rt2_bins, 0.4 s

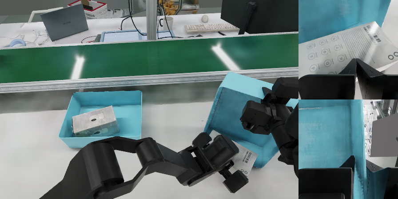R 355 -305 307, 99 -12 -10, 9 -8 99, 1. L 251 -220 97, 41 -67 -62, -87 -50 -4, 0. Camera -20 26 715, 66 1 -75, -2 -100 -3

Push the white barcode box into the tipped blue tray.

0 128 128 128 127 126 128 255 124 131 134 125 126 128 255
